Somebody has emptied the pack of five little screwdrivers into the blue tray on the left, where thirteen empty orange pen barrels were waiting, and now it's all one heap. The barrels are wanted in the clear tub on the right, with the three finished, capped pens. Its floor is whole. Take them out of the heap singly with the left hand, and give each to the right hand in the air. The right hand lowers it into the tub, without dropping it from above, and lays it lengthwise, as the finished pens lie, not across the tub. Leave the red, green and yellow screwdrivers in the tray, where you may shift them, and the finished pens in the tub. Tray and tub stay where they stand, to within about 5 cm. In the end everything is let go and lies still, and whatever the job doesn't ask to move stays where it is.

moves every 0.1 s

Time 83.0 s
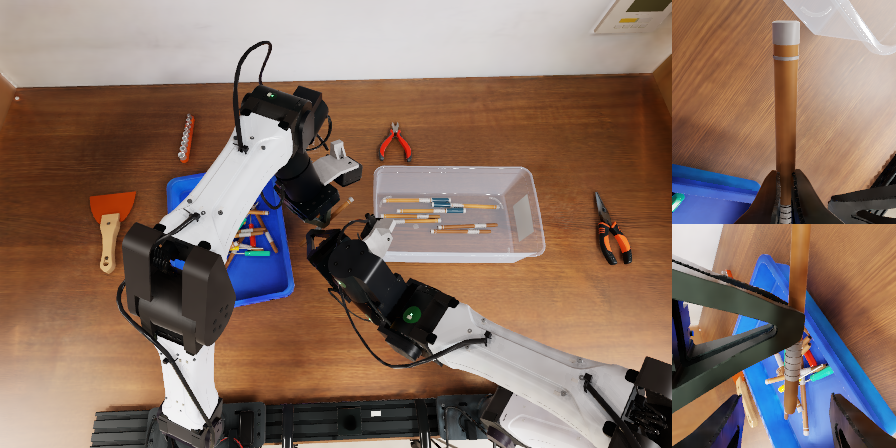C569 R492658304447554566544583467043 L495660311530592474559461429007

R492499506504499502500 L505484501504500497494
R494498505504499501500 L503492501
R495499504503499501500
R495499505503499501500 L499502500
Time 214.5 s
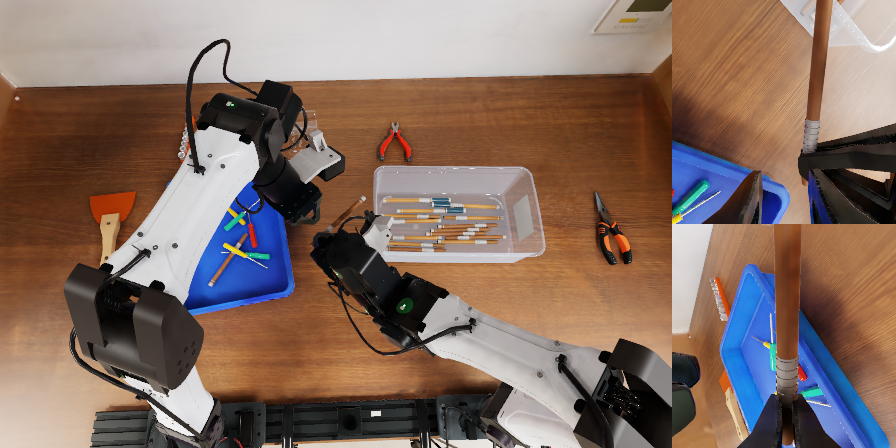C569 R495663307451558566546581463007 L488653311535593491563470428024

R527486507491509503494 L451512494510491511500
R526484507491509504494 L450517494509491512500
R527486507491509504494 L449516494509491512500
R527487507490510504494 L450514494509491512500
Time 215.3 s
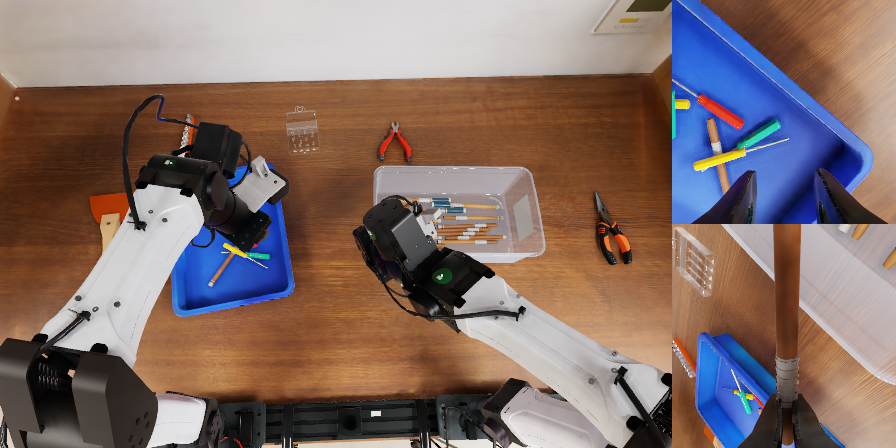C569 R515663309468575558539566436007 L464663308519598511577492437029

R517487505495506504494 L464509494507494510500
R517487506494507504494 L463509494506494510500
R523490505491508502494 L460512495508493510500
R527490507491509502494 L455514492508492511500
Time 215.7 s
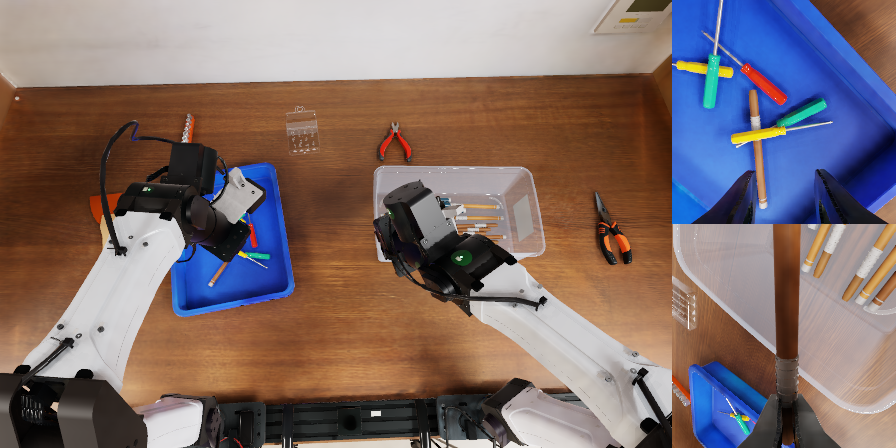C569 R524662310474581553533559426007 L453667307511597520582502443029

R530491508490510502494 L461511492506494510500
R534495507487511501494 L468508493505495509500
R526496507489509501494 L477505496503497508500
R526499507489509501494 L484503496502498506500
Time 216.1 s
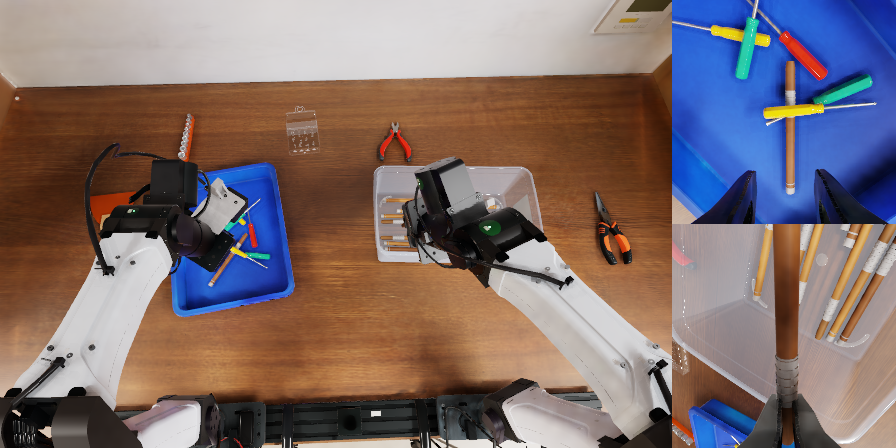C569 R536661312482588544523548415007 L446669306505597524584509446029

R530500506487510500494 L489501498502499504500
R527500506489509500494 L490500498502499503500
R528499508489509500494 L491499498502499503500
R529499506488509500494 L492499498502498503500
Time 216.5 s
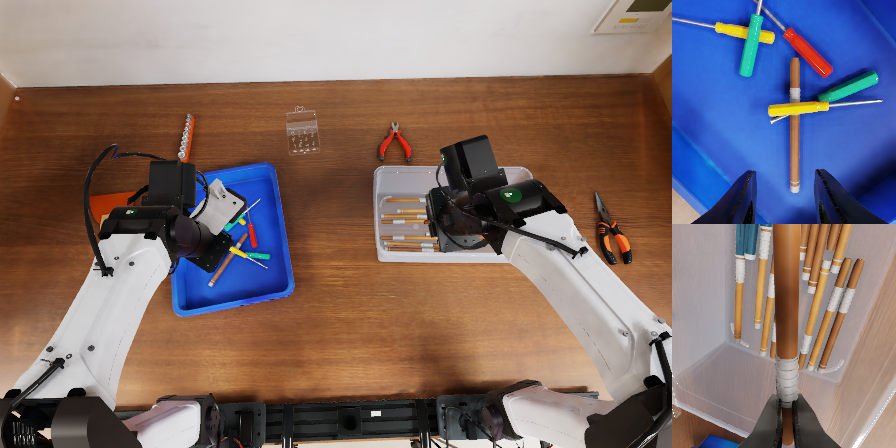C569 R547662312489594532513534407007 L445669306504597524584510446029

R527500507490508500494 L493500498501498503500
R523500506491506500494 L494500499501499503500
R520500505492504500494 L495500499
R518500505493504500494 L497500499
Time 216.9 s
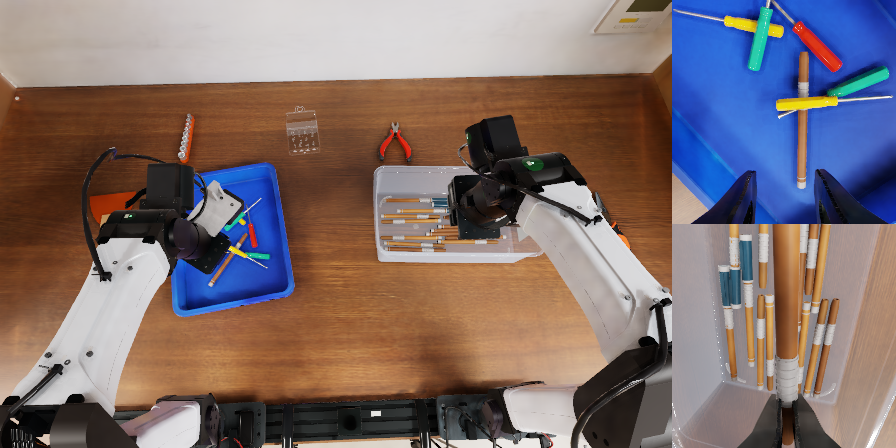C569 R556662314493597523503523403007 L443669305501597525584513447029

R514500504494503500494
R511500503495502500494
R509499502496501501494
R508500502496501501494
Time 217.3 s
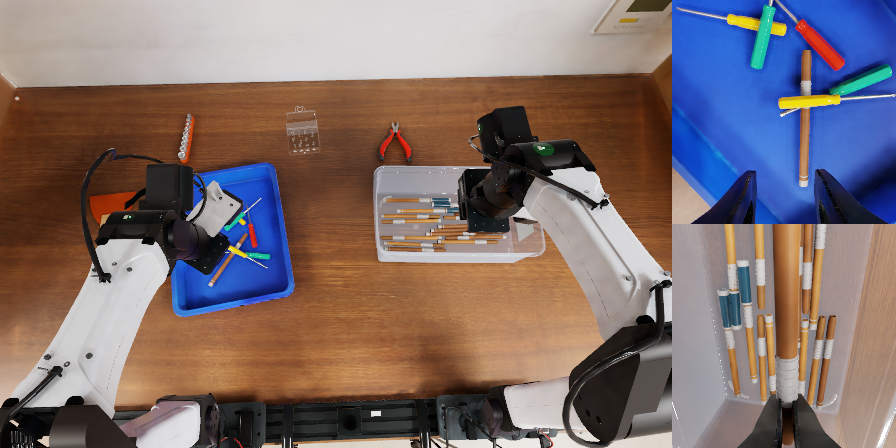C569 R560662315494598519499519402007 L443669305501597526584513447029

R508500502496501500494
R508500502496501500494
R508500501496501500494
R506500501
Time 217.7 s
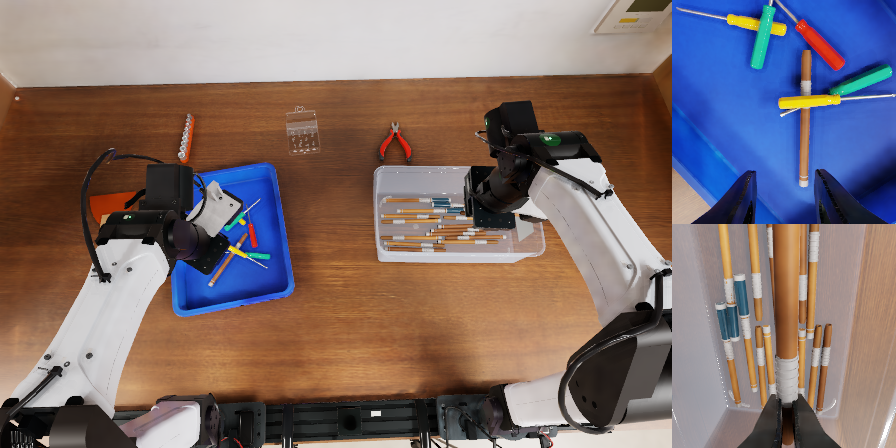C569 R563662315495599515496515401007 L443669305501597526584513447029

R503500501
hold
hold
hold
hold
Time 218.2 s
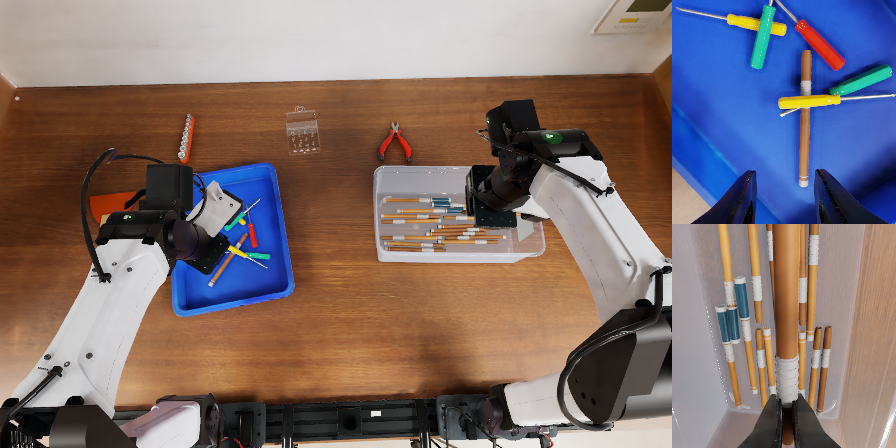C569 R563662315495599515496514401007 L443669305501597526584513447029

hold
hold
hold
hold
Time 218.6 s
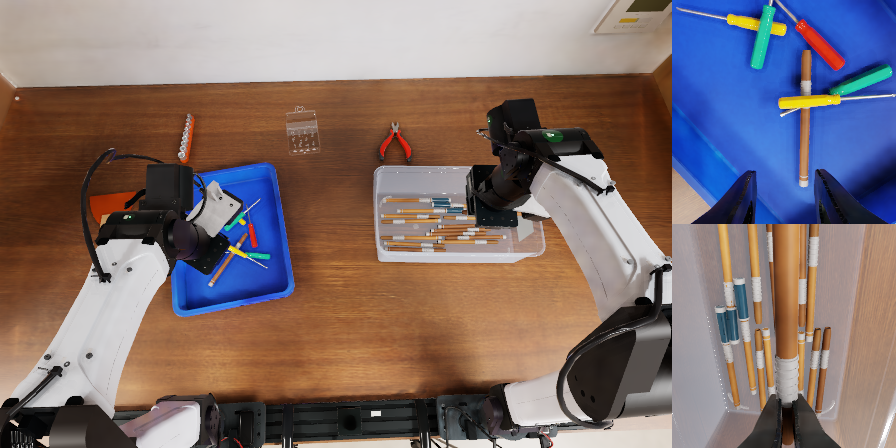C569 R563662315495599514497514401007 L443669305501597526584513447029

R500515498495499500494
R500530497489499500494
R500532496488499499494
R500530495489499499494 L501515501495500499500
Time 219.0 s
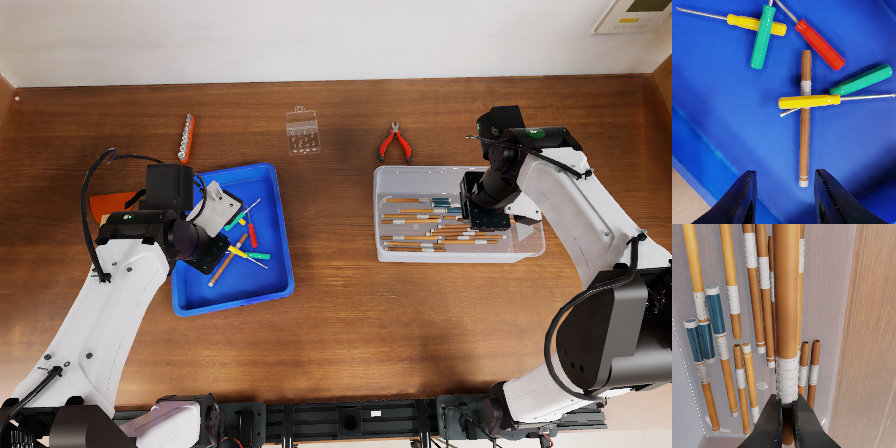C569 R563669314495600504498504400007 L443669305501597526584513447029

R500525494491499499494 L502530502491500498500
R501527493490499499494 L503544501487500498500
R501523494492500499494 L503539499487500498500
R501524492491500499494 L503534497489500498500
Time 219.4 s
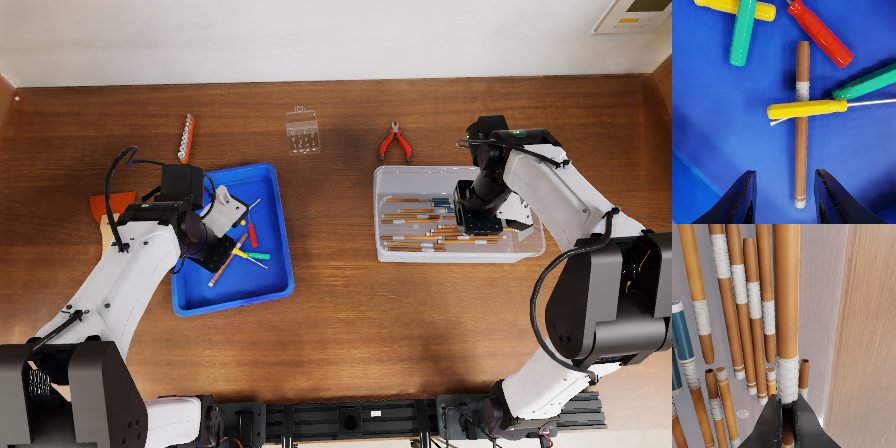C569 R564678313495600493499493400007 L443680306501599516584508446029

R501523492492500499494 L502529499491500498500
R501524491491500499494 L502528498492500498500
R501520492492500499494 L502525497492500498500
R501517493494500499494 L502521497493500498500
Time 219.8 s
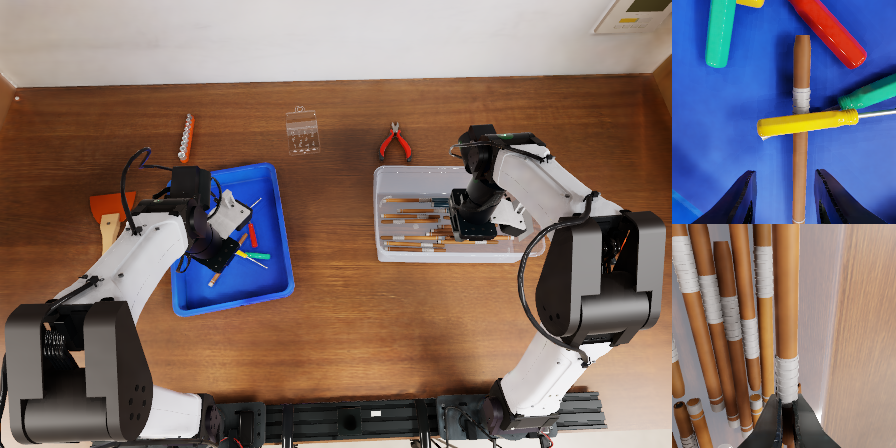C569 R564685310496599484499484401007 L443687306501600509584504446029

R501513494495500499494 L502518496494500498500
R501511494496500499494 L502516496494500498500
R501510494496500499494 L502514495494500498500
R500510494496500499494 L502515494494499498500
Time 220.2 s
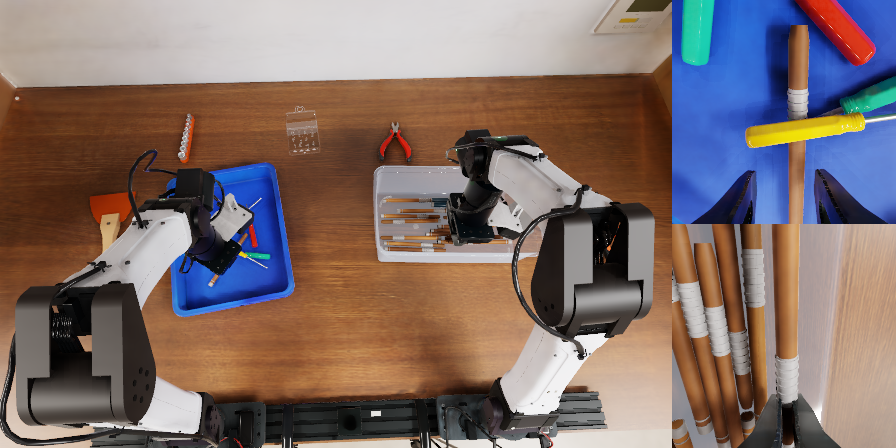C569 R564688309496598480499480402007 L443690305501600505584502445029

R501511494496500499494 L502514495494499498500
R501509495496500499494 L502513495494499498500
R500506496 L502511496496500498500
R500504497 L502508497497500498500
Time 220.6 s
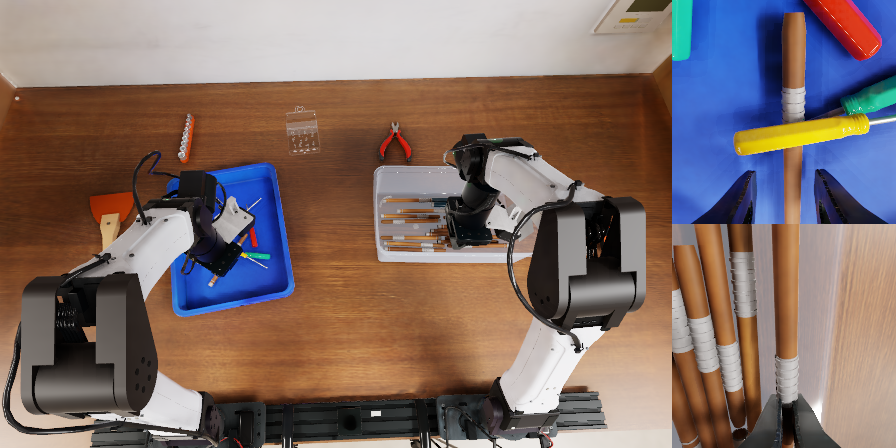C569 R564690308496597476499476403007 L443692304501600502584500445029

R500502498 L502506498497499498500
R500501498 L502506497497499498500
R500501498 L502506497497499498500
R500501498 L502506497497499498500
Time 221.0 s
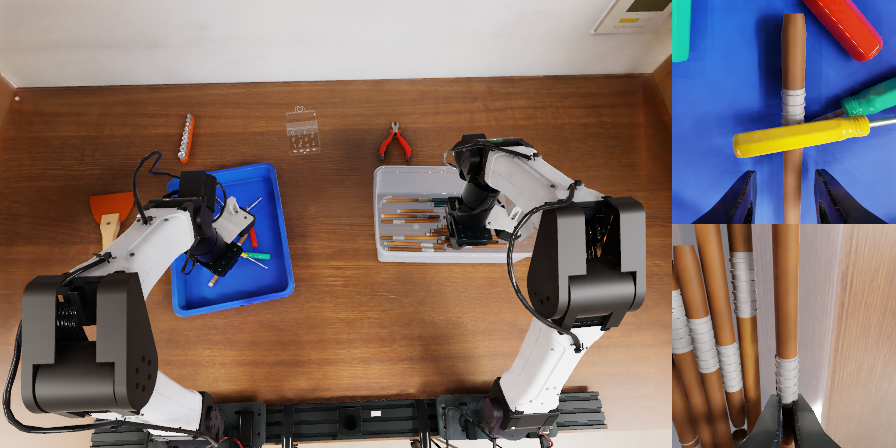C569 R564690308496597476499476403007 L443693304501600502584500445029

R500501498 L502505498
R500501498 L501503499
R500501498
R501501498
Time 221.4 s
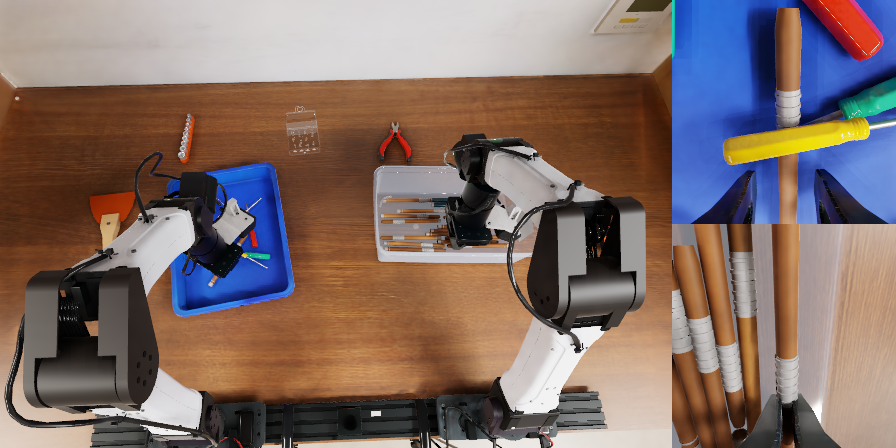C569 R564690308496597476499476403007 L443694304502600500584498446029

R501501498
R501501498
R501501498
R501501498500500500514 L501500501500500500471
R501501498500500500512 L501500501500500500471
R500501498500500500508 L502500500500500500492
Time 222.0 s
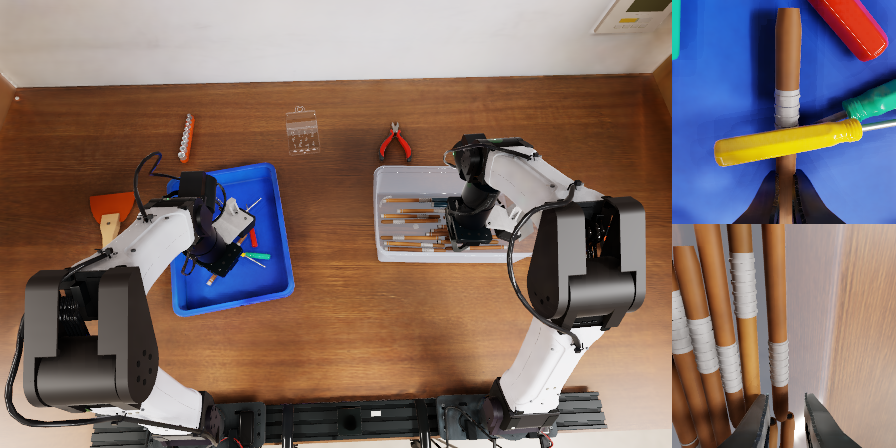C569 R564690308497597476499476403018 L443694304502600500584498446008

R500501498 L502500500500500500494
R500501498 L502500500500500500494
L501500500500500500494
R500492503503500500500 L501498500498500501494
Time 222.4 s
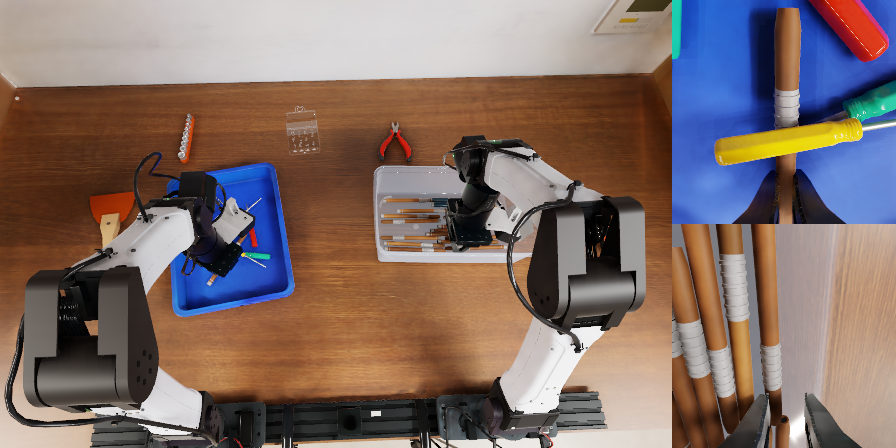C569 R564691307497597475499475403018 L443694304502600500584498446008

R500483507507500501500 L500495500495501503494
R499469511512500501500 L500491502492501506494
R499455515517500502500 L500486504491501508494
R499450517519500502500 L498484508493501510494
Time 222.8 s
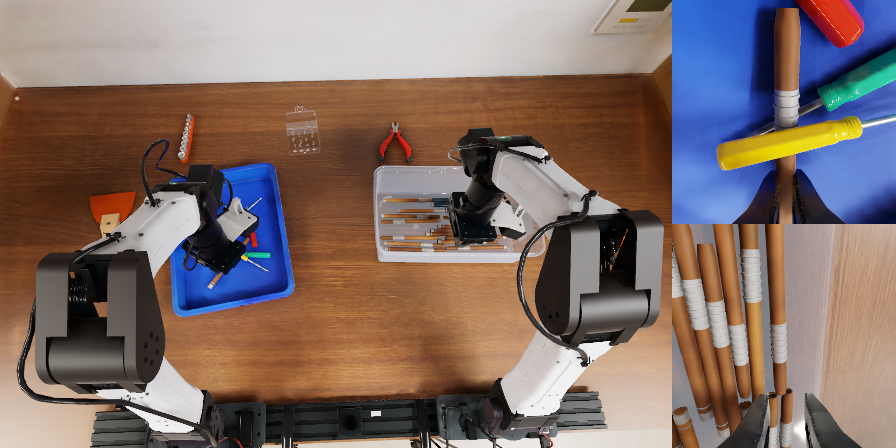C569 R564683310496599485499485401018 L445692302500599486584492447008

R498450514520500502500 L495482511493501512494
R497451510519500502500 L494482511492501513494
R496452507518499502500 L495483511492501513494
R487456504520496503500 L493481508492501513494
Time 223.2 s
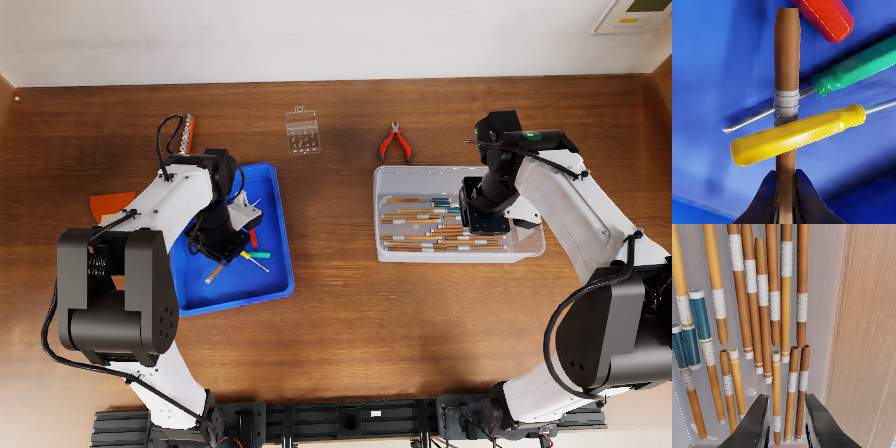C569 R564670313495600504499504400018 L445687302492595471585491448008

R478460499521493504500 L490478504492502514494
R465470493520489504506 L485480496496502511494
R458478489519486505506 L480482489500502509494
R466487489513489504500 L481485487502502507494
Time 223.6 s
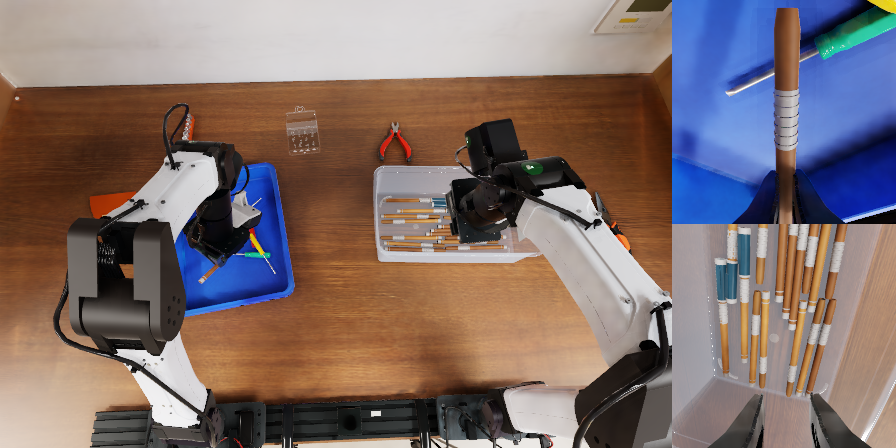C569 R554662312491597524511525404023 L443683299485592463585493448008

R467490488512489504500 L480480480503502505494
R463489489515488504500 L477475478505502504494
R467488489513489504500 L478477481505503504494
R467487489513490504508 L491473488507505501494
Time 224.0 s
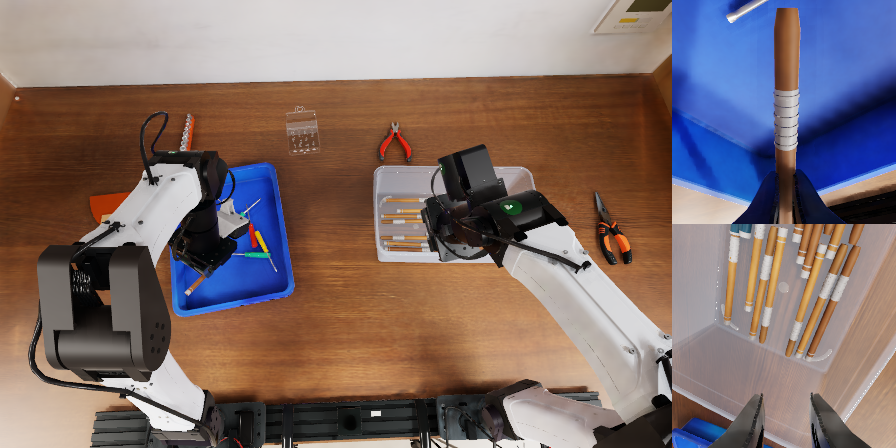C569 R542661309483592535523539411025 L439679294485592465586495449008

R465488490515489504508 L503471493508506498494
R469489489512490503500 L506473496508506497494
R471488489512491503500 L519476500507506492494
R469488491514491503500 L532480502506508488494
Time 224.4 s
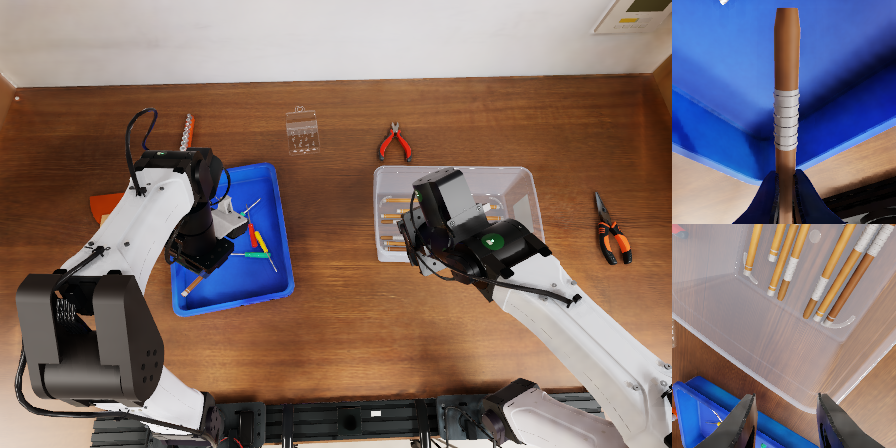C569 R531660306476586545533551421030 L441673292488594468584493446008

R470489490513491503500 L537481505506509486494
R470489489513490503507 L540478510508509484494
R469488489514490503507 L542475511509508483494
R471488489513490503500 L540476510508508484494
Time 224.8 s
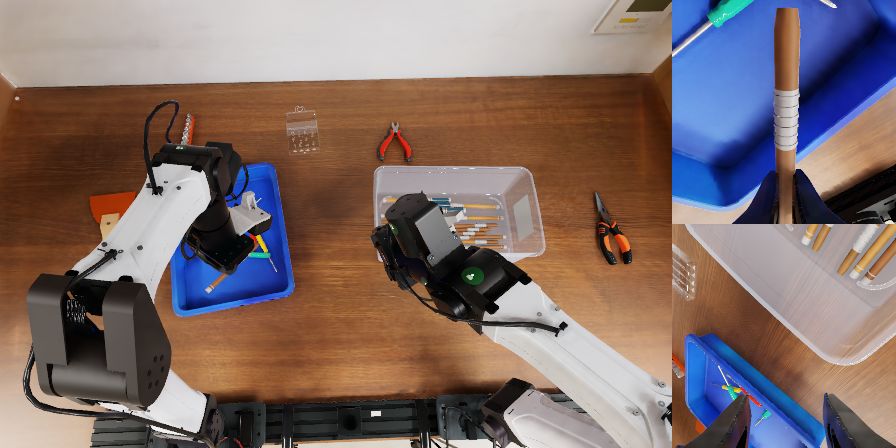C569 R519659304467578553541562433037 L453670293500595470578481441008

R470488489514490503505 L542476509508508483494
R469488490515489503505 L543475509508508482494
R471489489514489502500 L541476508508508483494
R475489490512490501500 L538478506507507484494
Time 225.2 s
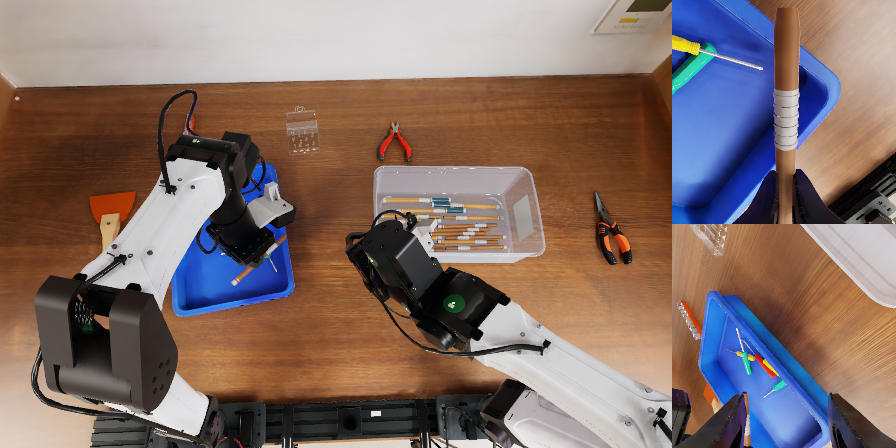C569 R509657301458570558546572447041 L466666295514595473571471436008

R479489492511492501500 L533480505506507486494
R481490493510492501500 L528481506506506487494
R485492494509493500500 L524483506506506489494
R487494495508494500500 L520485505505505491494
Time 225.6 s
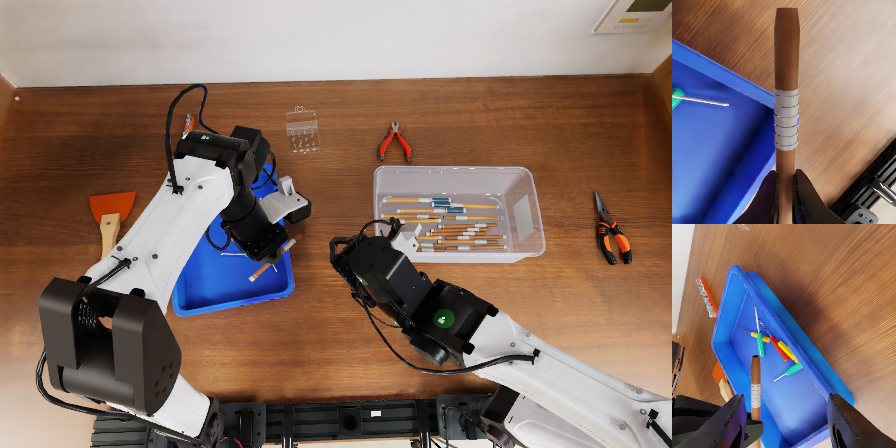C569 R502655299452563561548577458041 L474663296524593474565465433008

R490495496506495500500 L517487504505505493494
R491496496505496500505 L515489504505505494494
R491496497505496500505 L513490504505504494494
R490497496505496500500 L513490505505504494494
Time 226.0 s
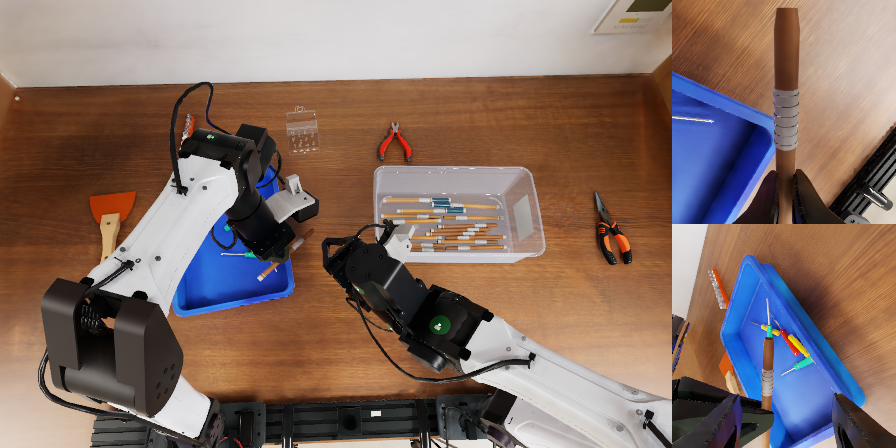C569 R499654298449560562548580463045 L477662296528592473563461432008

R490498496504495499500 L513490505505504495494
R492499497503496499500 L512490505505505495494
R494498498503497499500 L509492504504504496494
R496498498503498499500 L506493504504503497494
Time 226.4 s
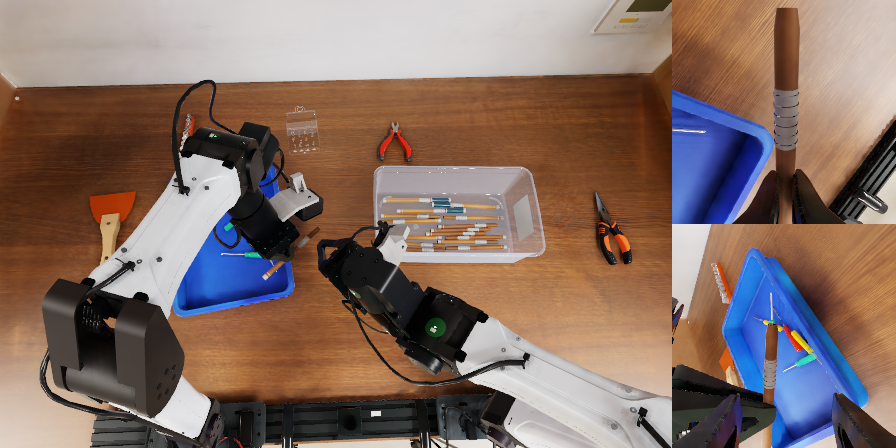C569 R498654298448559562549580466045 L479661296531591473561460431008

R497498498502498499500 L504494504504503498494
R497498499 L504494504504503499494
R497498499 L503494504504503499494
R497498499 L503495503504503499494
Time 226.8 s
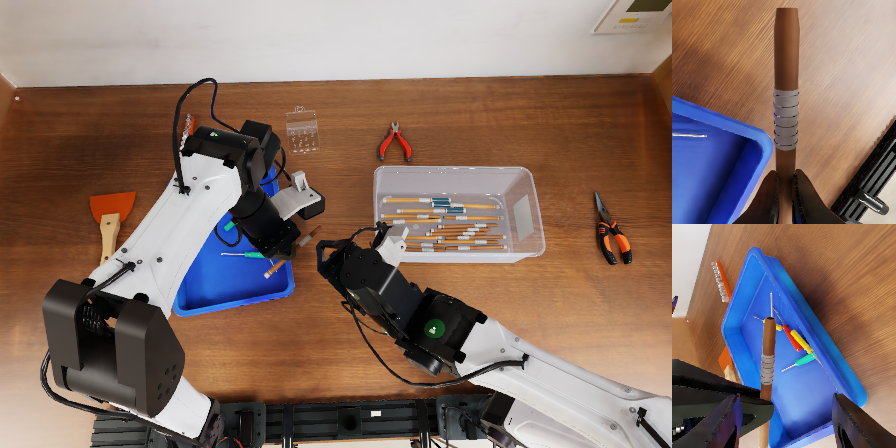C569 R497654298448559562550580467045 L480660297531591474559460430008

R498498499 L501497502503502499494
R499498500 L501497501
L500497501
L500497501
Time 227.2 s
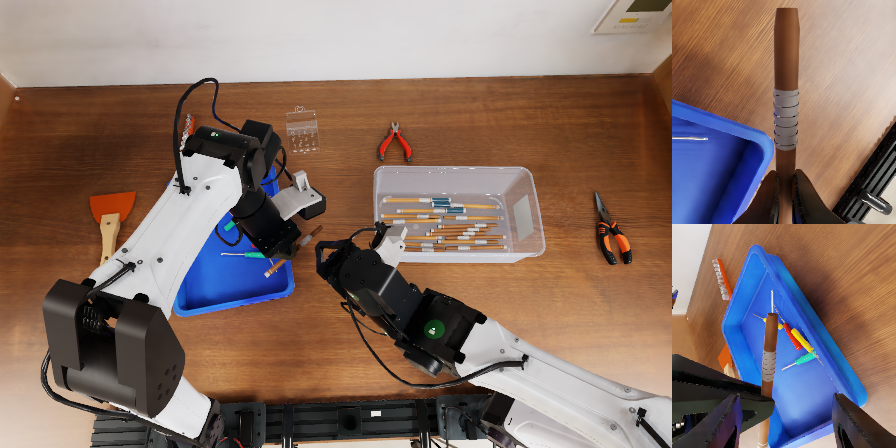C569 R497654298448558562551580468045 L480660297531592475558461429008

L500498501
L500497500
L500497500
L500498500
L500498500
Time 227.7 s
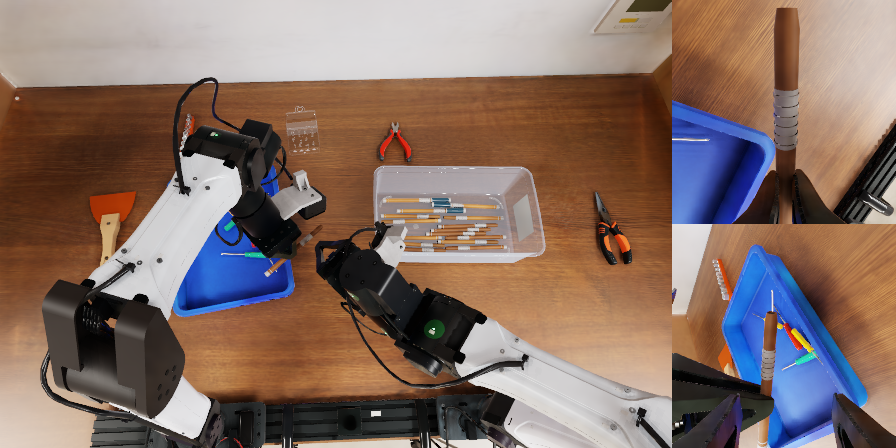C569 R497654298448558562551580468045 L480660297531592475558461428008

L500498500
hold
hold
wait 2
R493501508500501505500
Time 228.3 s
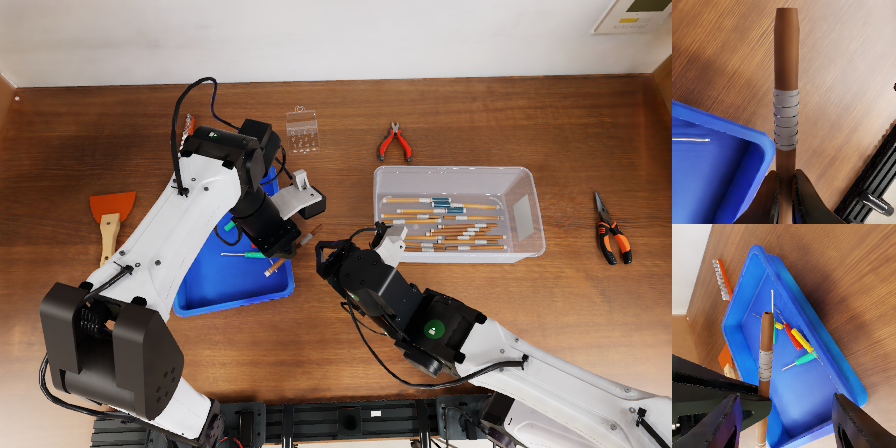C569 R496653298447557563550581468045 L480660297532592476558461428008

R488504515501503508500
R487511516499503507500
R492516512496503505500
R495516510496503503500
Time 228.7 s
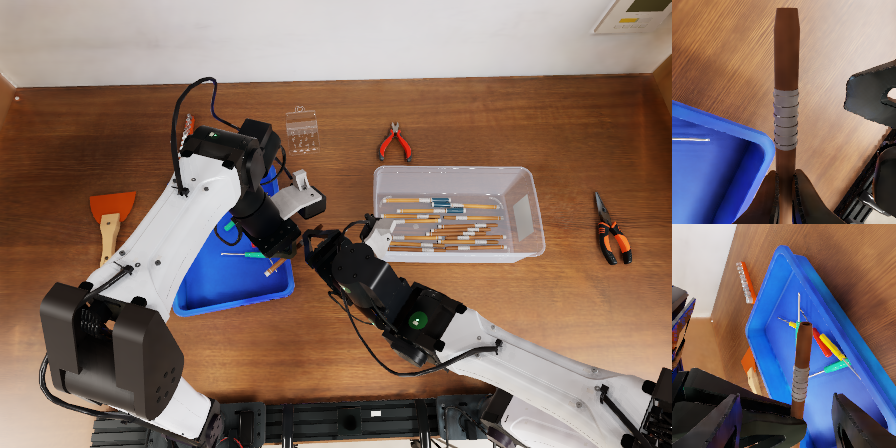C569 R491654303444550566542586471045 L480660297532592476558461428008

R496513508497502503500
R497513507497502502500
R498512506498501502500
R498512506498501502500
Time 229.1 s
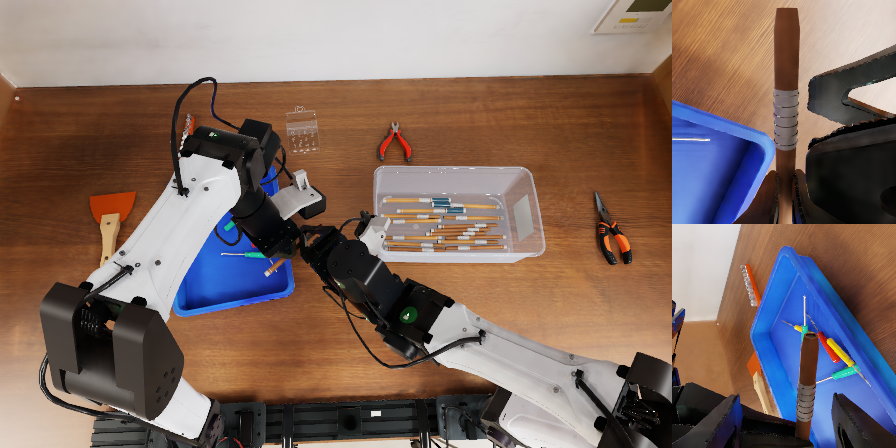C569 R489655306443548567539587471045 L480660297531592476558461428008

R498512506
R498513504
R499511502
R499507501
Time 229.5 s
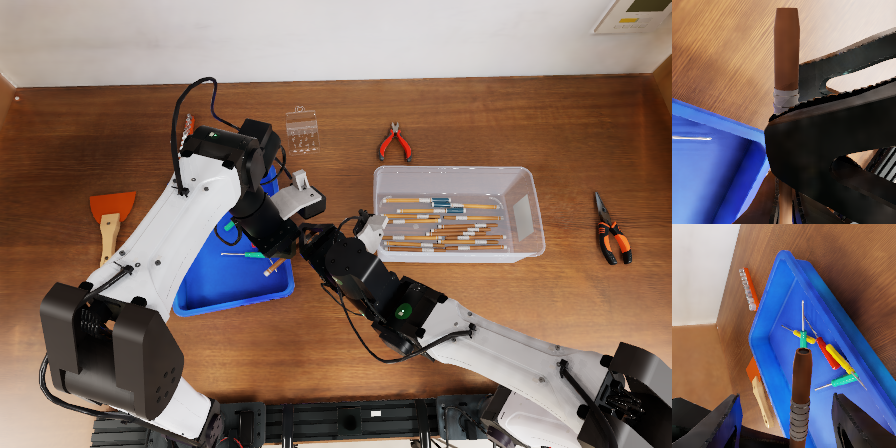C569 R489657307444548567539587470045 L480660297531592476558462428008

R500505500
R500505500
R500505500
R500505500
R500505500
R500503500
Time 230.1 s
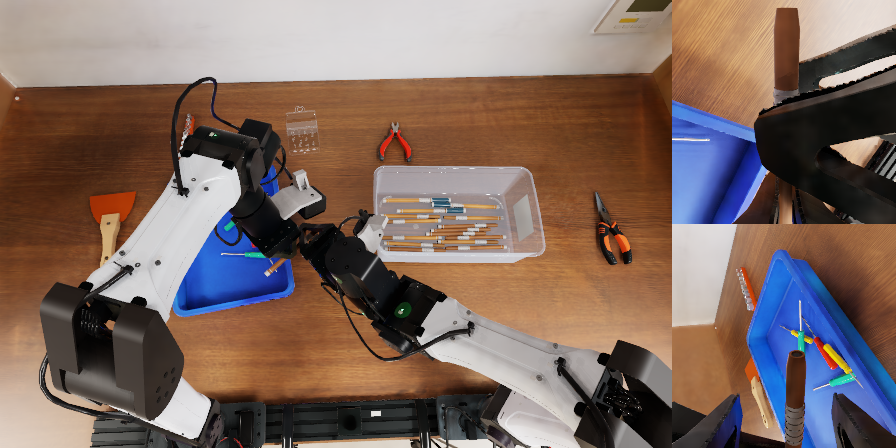C569 R489658307444549567539587469045 L480660297532592476558461428008

hold
hold
hold
R500501500500501500460
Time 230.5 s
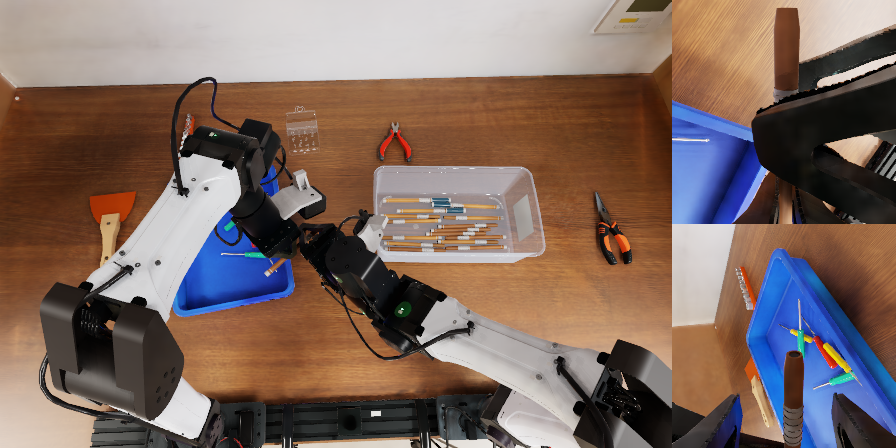C569 R489658307443549566538587469034 L480660297532592476558461428008

R500501500500501500460
R500501500500501500478
R500499501501500500493
R500499501501500500494
R500499500501500500494
L500501499499500500518
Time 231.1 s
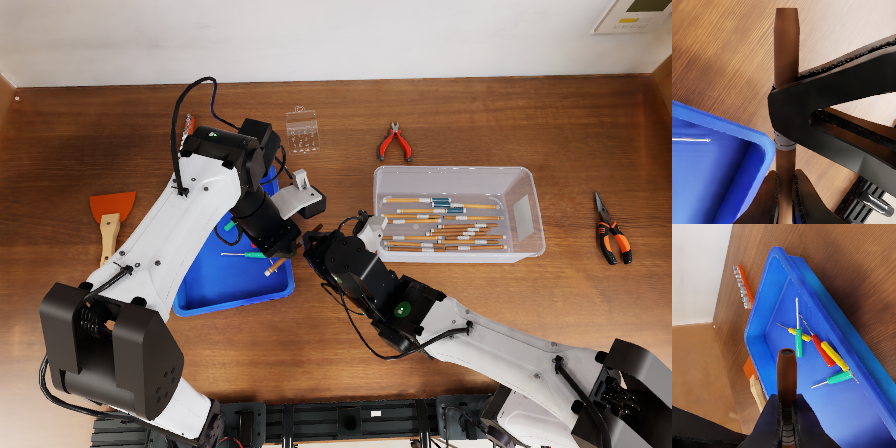C569 R489659307443549566538587468007 L480660297532592476558461428010

L500500499499500500518
L500500499499500500512
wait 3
L497493502503499500500
L493486504506498499500
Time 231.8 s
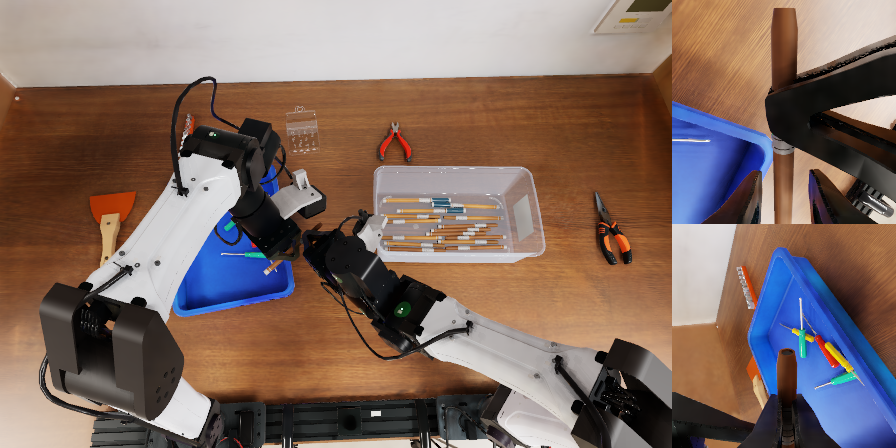C569 R489658307443548566538587469007 L480660297532592476558461428024

R506501502498502499494 L480480505508497498500
R511501504496504499494 L468476506510496498500
R510499504497504500494 L471482505508497499500
R516494509495506502494 L468490502505500500500
